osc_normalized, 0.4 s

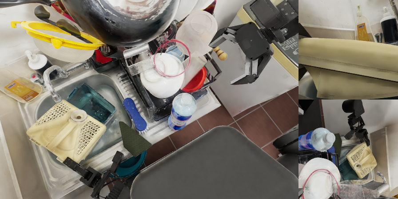R 275 -228 359, 10 70 -71, 99 -15 -1, 107. L 296 298 57, 86 51 -5, -13 13 -98, 34. Camera 159 36 792, 27 -15 -95, -49 -87 0

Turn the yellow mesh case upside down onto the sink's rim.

[-0.081, 0.475, -0.104, 0.149, 0.046, 0.002, -1.00, -0.133, -0.103, 0.261, -0.227, -0.306, -0.152, 1.00]
